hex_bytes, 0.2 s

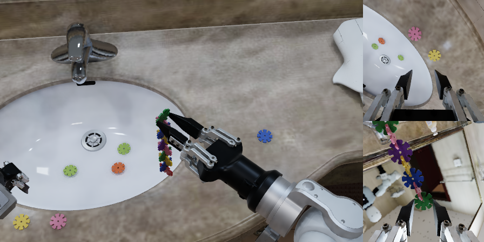R -20 685 419, -77 0 64, -59 -38 -71, 31. L -304 882 372, 3 98 20, -67 16 -73, 44. Camera 963, 0 85 52, 100 0 0

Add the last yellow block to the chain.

800800800800800800D528018418D6747891785924
